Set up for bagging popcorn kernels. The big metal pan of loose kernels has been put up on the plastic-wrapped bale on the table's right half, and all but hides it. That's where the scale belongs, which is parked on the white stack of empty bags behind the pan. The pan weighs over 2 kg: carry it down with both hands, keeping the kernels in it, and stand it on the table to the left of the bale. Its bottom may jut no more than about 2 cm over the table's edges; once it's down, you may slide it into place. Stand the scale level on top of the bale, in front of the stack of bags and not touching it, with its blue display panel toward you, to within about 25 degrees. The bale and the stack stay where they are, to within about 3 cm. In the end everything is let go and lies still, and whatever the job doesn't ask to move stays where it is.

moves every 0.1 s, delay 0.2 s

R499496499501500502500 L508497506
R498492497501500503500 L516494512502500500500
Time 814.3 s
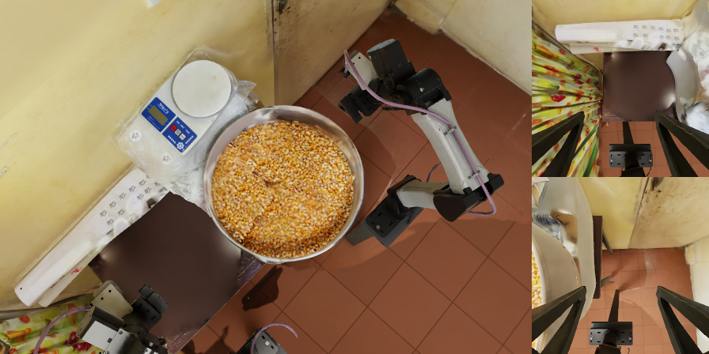C576 R546751364464586536570500571090 L420754238467588534571499571090

R496485493502500506492 L531487523504500501494
R494478489503501509492 L541481528506498501494
R490472481505501512489 L549476531507496502493
R485469475505501514493 L549474530508493501500
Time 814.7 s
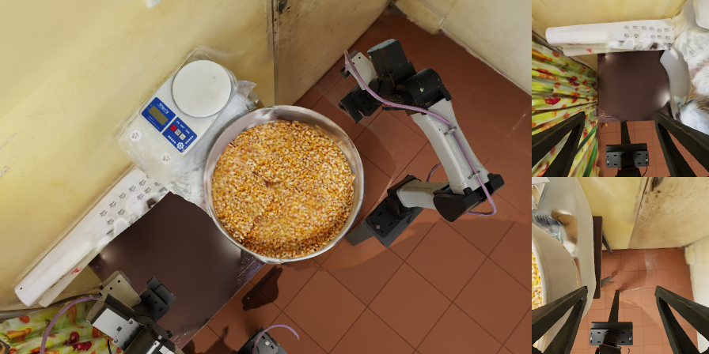C576 R546751364463586536571500571084 L426753244469588536574498567086

R482474470505500514491 L546476529508490501493
R482481470503502513495 L544480528508489501495
R482489471502503511494 L542485529507488501492
R483496472501505509500 L540489531507488501494
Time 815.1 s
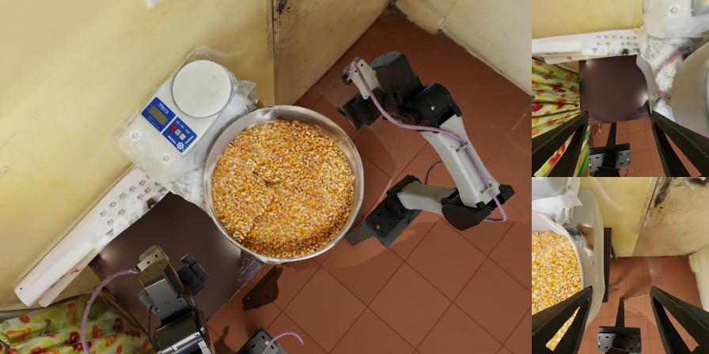C576 R542743356453579540569504572072 L445747258469584544577495563078

R485498477501506508495 L538492532507487502492
R488498482502507507500 L538492532509488502495
R492497489502508507500 L529492526509488502495
R494496493502507506500 L521492521508489502500
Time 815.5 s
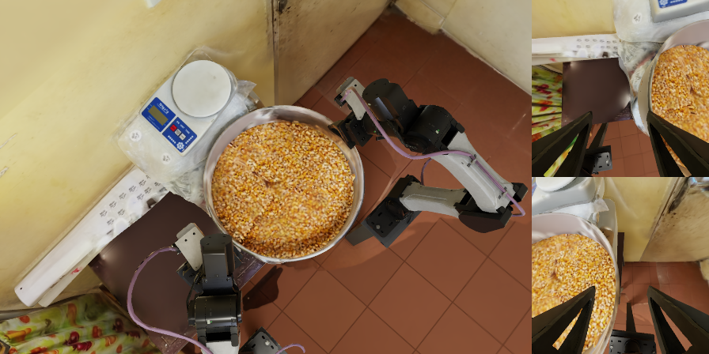C576 R536742344446574539566509574065 L463745270469582548577492563068

R497496500501507504500 L507491513507490502500
R499496503501506503500 L498491506506492502500
R500497504501504502500 L494491501504493502500
R499498503501503502500 L495492500503495502500
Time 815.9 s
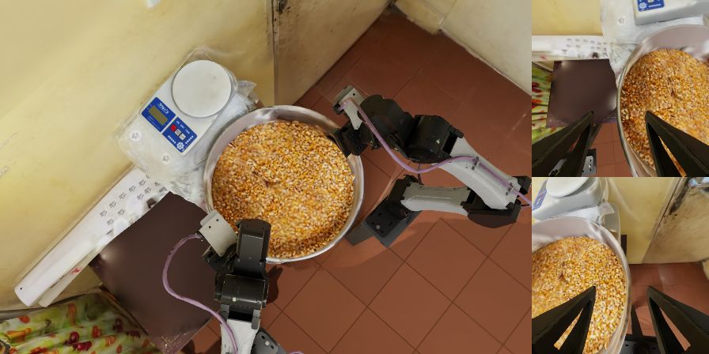C576 R534742341445572542568511572065 L472745277465579550574490567064

R499498502 L496492500503497502500
R499498501 L496494500502498502500
L497496500
L498496500
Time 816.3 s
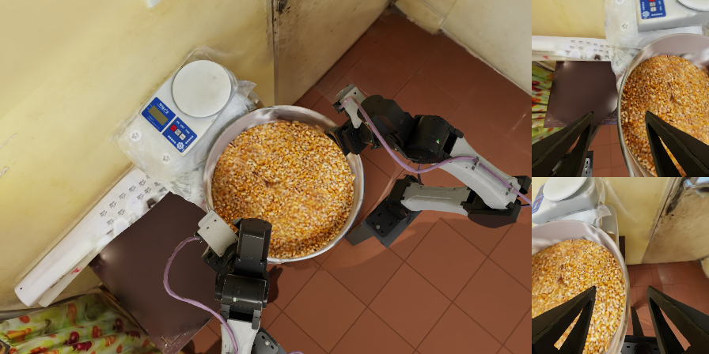C576 R534742341445571544570511570065 L471744277463578551571489569064

L499498500
hold
hold
hold
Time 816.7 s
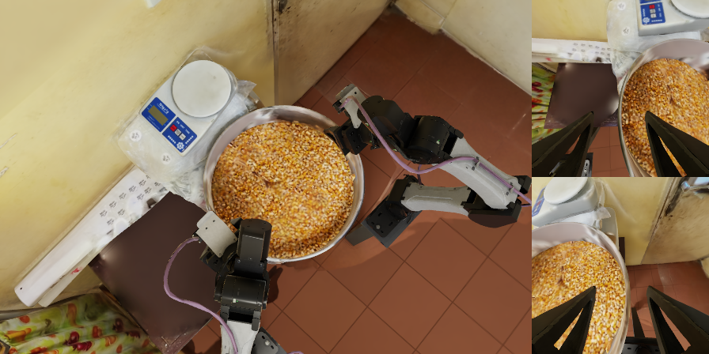C576 R534741342445571545571511570065 L470742277461577552570488570064

hold
R498509504500499500491 L499510503499500500491
R497518508500499500491 L498518507499500500491
R495526511500499500482 L497528510499500500483
R492527512500498501487 L495530511501500499487
R489522510501497502482 L494525511503501499482
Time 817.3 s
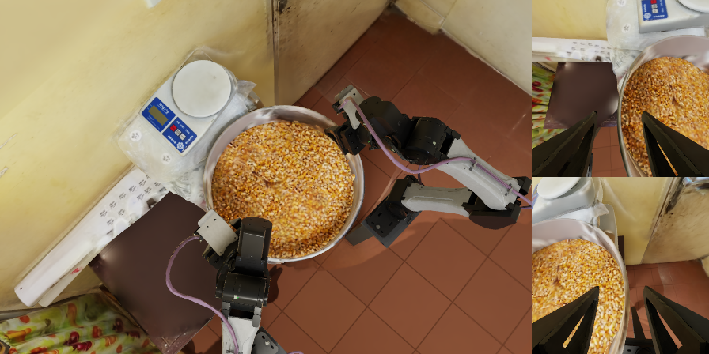C576 R534746343446571545572511569053 L470746278461577550570490570053

R488518508502497503488 L493519510504501499488
R490507505502497503489 L496508508505502498489
R493500503502498503495 L499502505504502498495
R495494502502498503500 L501498503504502498500
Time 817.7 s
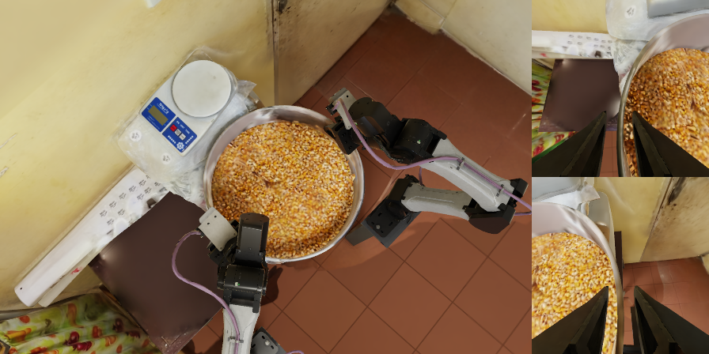C576 R532756346447573544572510568031 L468756281460578548570492571031

R497496501501498502500 L501498500503502498500
R498498500
hold
R500499500500498500473 L500500499500501498473
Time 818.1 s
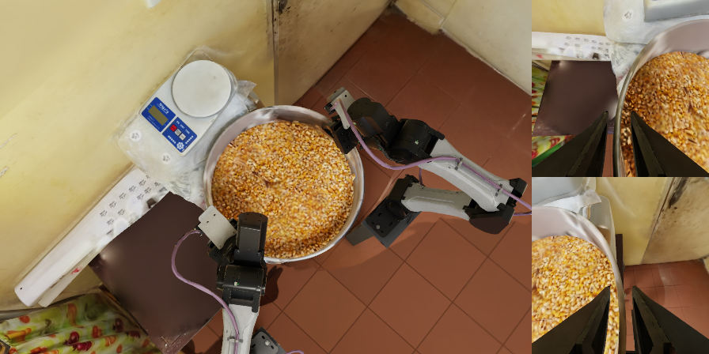C576 R531755346446571545572511569027 L468756282460577551570490571028

R500499500500499500473 L500500500500501499473
R500500500500499500491 L500501500500500499490
hold
hold
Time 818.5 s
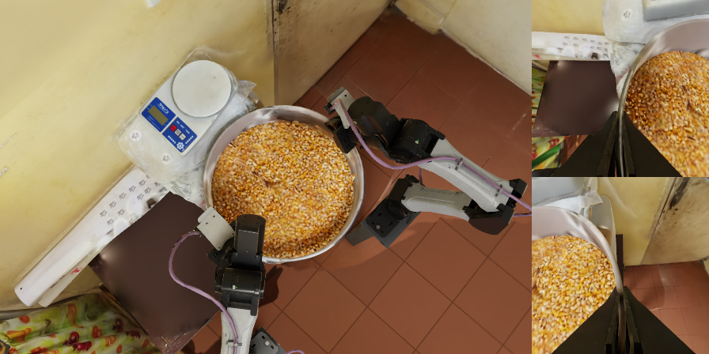C576 R531755346445570545571511570004 L468756282462577551571489570006

hold
R499496499 L501497500
R499493499 L501494500
R500485499 L500486500
R499477499 L500479500
R500472499 L500474500
R500466499500502504497 L500469500
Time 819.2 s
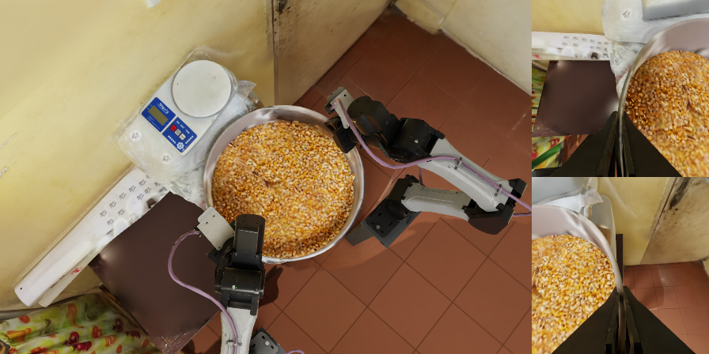C576 R531755347446572544570509571004 L468755282462578551571489569006

R499467500502502506497 L499470501504499502496
R498469502503503507497 L498473503506498502496
R496470504505503509497 L496475505508498503496
R495470505506503509497 L495475506509498503496
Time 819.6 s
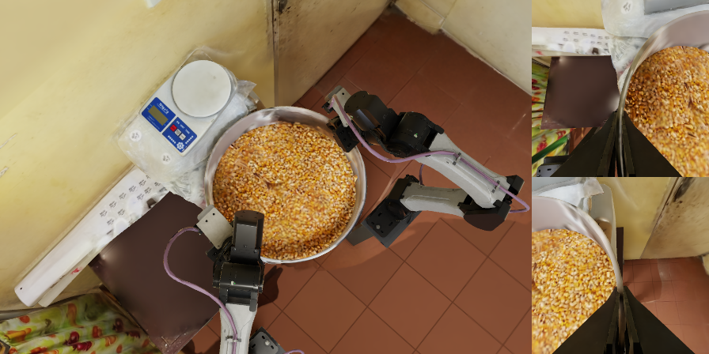C576 R532754345449577539569509571003 L469754280465582546572492569006

R494469506506503510497 L495475507509498504496
R495469507507503510498 L495474507510498504496
R494470507507503510497 L494475508510497504496
R493471508507503510497 L493477508510497504496
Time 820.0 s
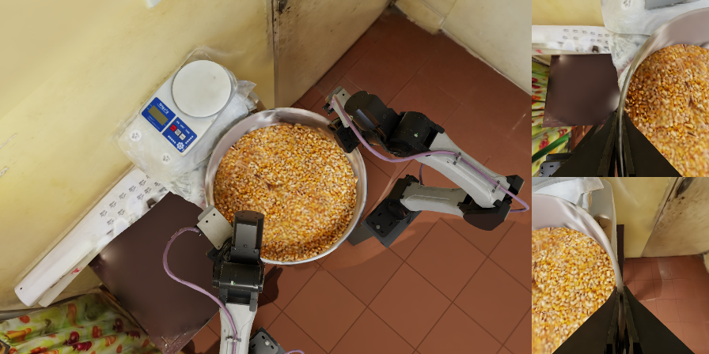C576 R533754344450578538569510571003 L470754280466582545572492569006

R493475508507503510498 L493480508509497504496
R493480508506503508498 L494485507508496503496
R494486507504503507498 L495490506506496502496
R494488506504502506498 L496492505506497501496
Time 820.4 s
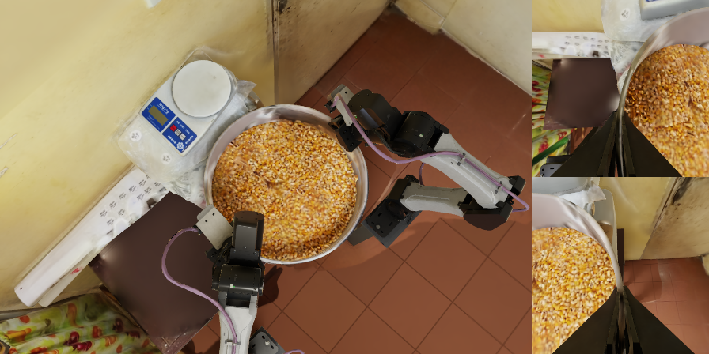C576 R532750345448576540569510571003 L469750280464580548573492568006

R495489506503502506498 L496493504505497501496
R496491505502502505498 L497494504505497500496
R496492504502502505498 L498496503504498500496
R496494502501501504498 L499497501503498499496
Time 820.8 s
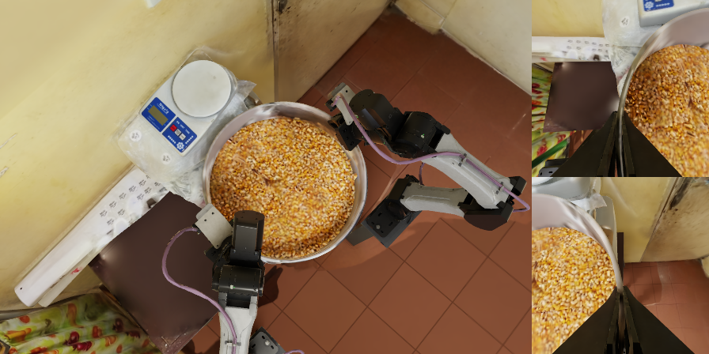C576 R532749345447574542569509571003 L469749281463579549572491569006

R497496501500501503498
R497497501499501503498
R497498501
R497498500
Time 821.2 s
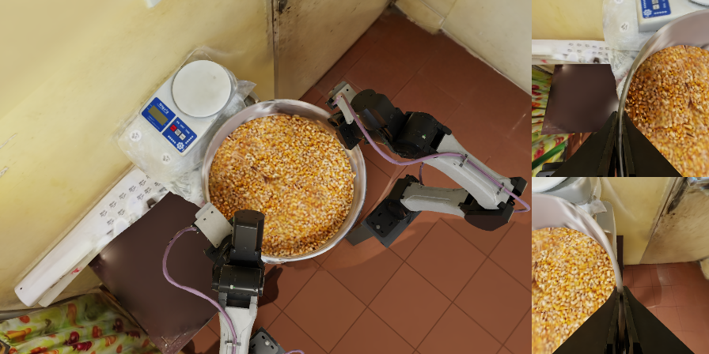C576 R532748346446572544570509571003 L468748282462577550572491569006

R487496491 L492498490
R478495482 L483497481
R464496470 L470499466500499499496
R454500464499500501498 L461502458
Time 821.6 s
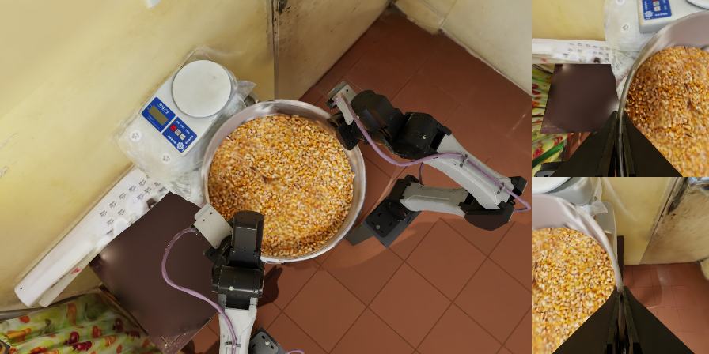C576 R531747345446571544570509571003 L467747281461577551571489570006

R447505460 L456507454498500498496
R447507461499501499498 L456509455498501498496
R449506461 L456510457499502498496
R452505462501503499498 L457509460500503498496
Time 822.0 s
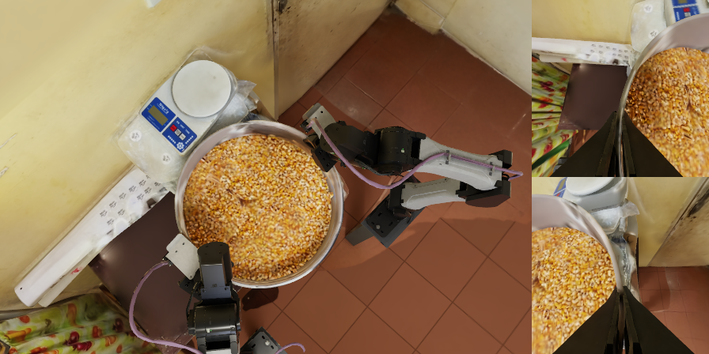C576 R517746333442570541566511574003 L455746267458576550567489573006

R453504463502503499498 L456509463500504498496
R453503465503504499498 L455508467501505498496
R455506466504505499498 L453511471502507498496
R457509467504507499498 L452515475503509497495
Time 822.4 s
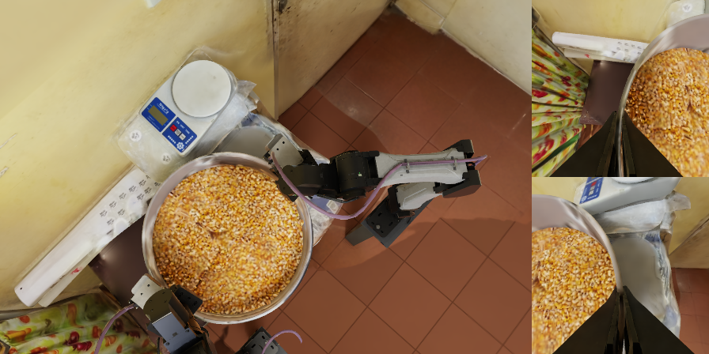C576 R495749314440572536562513578003 L437747244455578544562491578006

R464516470505510499498 L451524484505514496495
R468521473506512499498 L449530493506517495495
R475530476507516500498 L448540504508521495495
R480535478508518500498 L449545510509523495495
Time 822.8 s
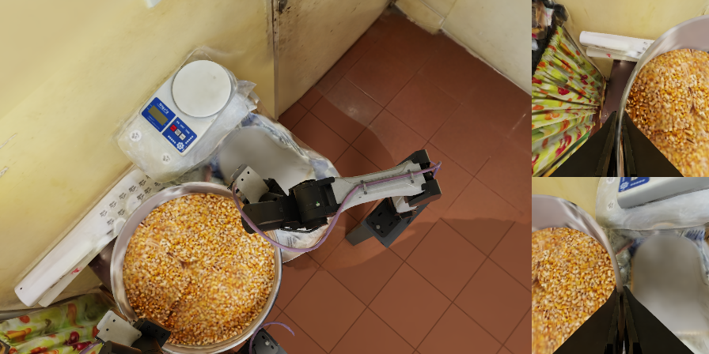C576 R478753298441573533561514578003 L421751228453579539559495581007

R487540481509519500498 L454551517510524495495
R491541484510520500498 L459553522511524495495
R496540489511520500498 L465554528512524495495
R499539492512520500498 L470554531513524495495
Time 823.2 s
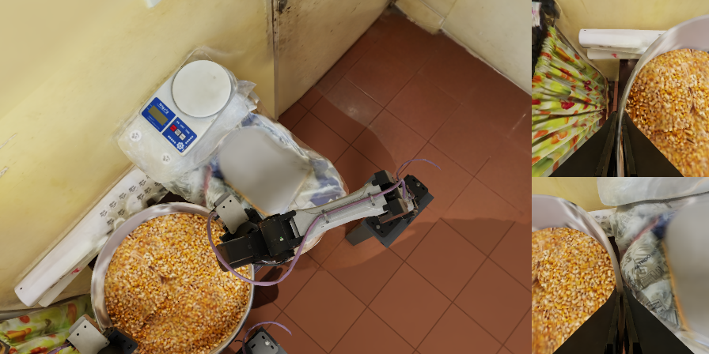C576 R469767287446575538570515570003 L404763224459581542568496574007

R504538497513519501498 L478552536513524495495
R509536500514519500498 L485552539514523494495
R514534506514518500498 L493551545514523493495
R517531512516518499498 L498551549515522492495
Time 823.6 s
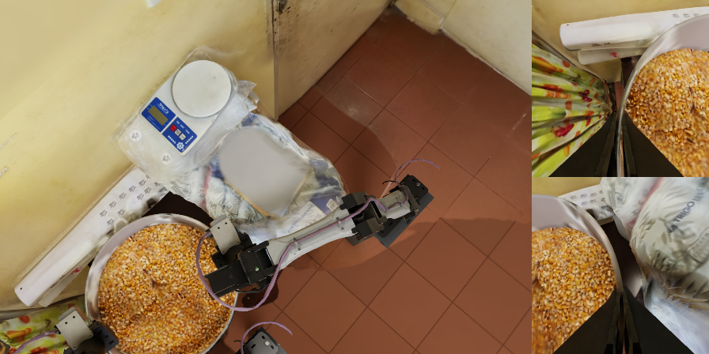C576 R464788277455577545582516555003 L388783227468583546580498560007

R518525519516516498498 L502544549515519492495
R517517524517514498498 L505539548516517491495
R515507528518510497498 L509529542516514491495
R513501530518508497498 L511522537516512491495
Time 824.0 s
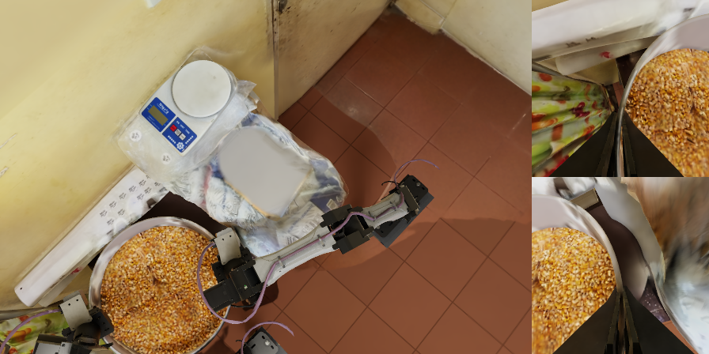C576 R464804273462578550589517541003 L382799235476584549589499546007

R513501527517506496498 L513518529515509491495
R513505524515504496498 L514520523513508490495
R514505522515503496497 L514517520513507490495
R514505522515503496497 L515515519512507491495
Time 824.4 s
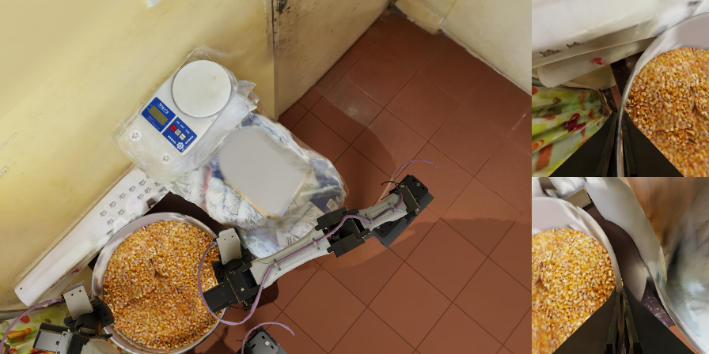C576 R464807274464576554591517537003 L380804241478582553591497542007

R514505521515503496497 L515514519512507491495
R514505522515503496497 L515513519512507491495
R514505522515503496497 L516513519512507491495
R514505522515503496497 L515513519512507491495
R514505521515503495497 L516511518512507491495
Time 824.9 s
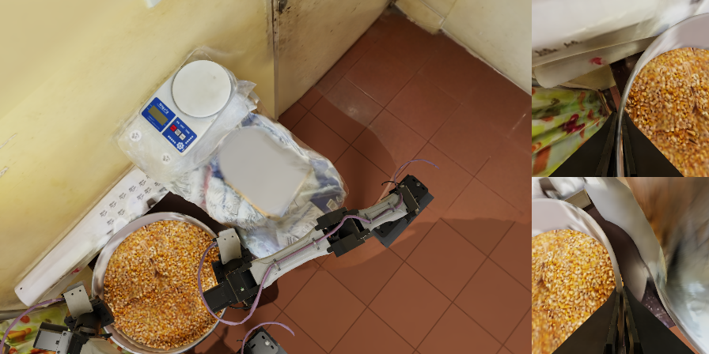C576 R464807274464576554591517537004 L380805241479582553591496542007

R514505521514502494496 L516506517512506492495
R514505519513501493496 L517505515511506492495
R514505519513500493496 L517505514510505492495
R514505518512500492496 L517505513510505492495
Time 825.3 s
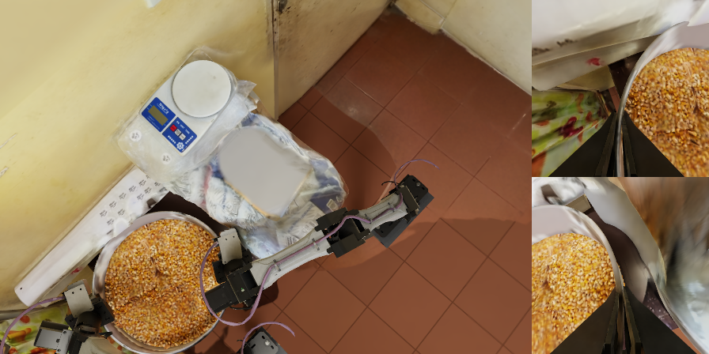C576 R464807274463575556592519535005 L380807242480581555591495541007

R513505518512499491496 L517505512510505492495
R513505517512499490496 L516504511509505492495
R513505517511498490496 L516504510508505492495
R513505516511498490496 L516504509507505493495
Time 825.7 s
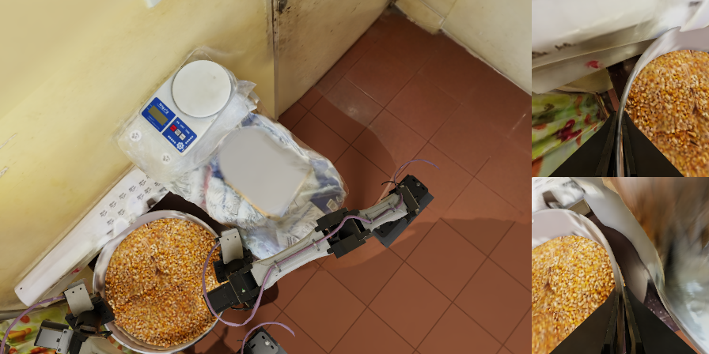C576 R464807275463573557592521533005 L380807243480580557592494540007

R512505515511498490495 L516504507506504493495
R511505514510497490495 L515504506505504493495
R511505513510497490495 L516504505504504493495
R510504513510497491495 L515504505504504493495
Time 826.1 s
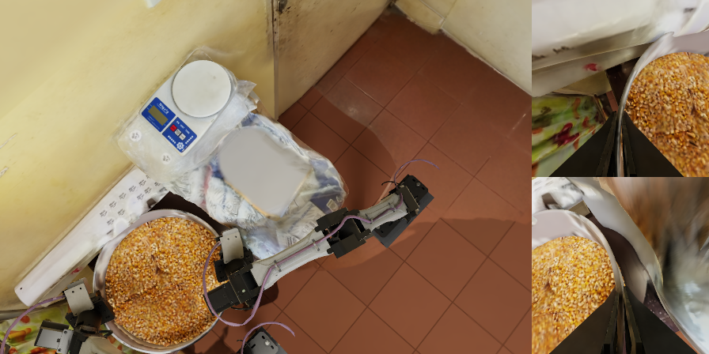C576 R465807275463572558592521533005 L380807244481578559592493539006

R510504512509497491495 L515504504503503493495
R510504511509497491496 L515504503502503494495
R509504509508497492496 L514504502501502494496
R509504507507497492496 L513504501500502495496
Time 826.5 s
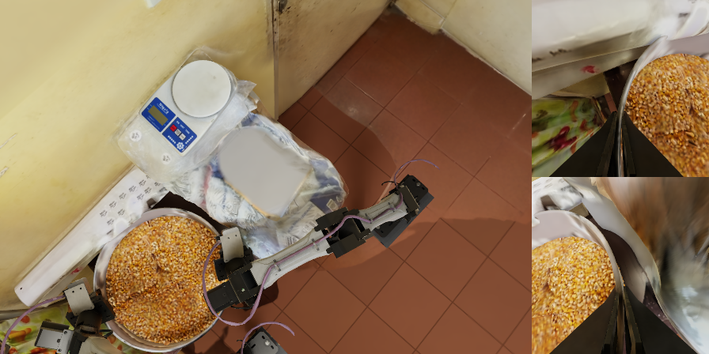C576 R465806276464572559592520533005 L380807245482577562592491538006

R508504506506497493496 L512504500499502495496
R507504505506497493496 L511504499498501496496
R507505505506497493496 L510504499498501496496
R507504505505497493496 L509503499499501497496
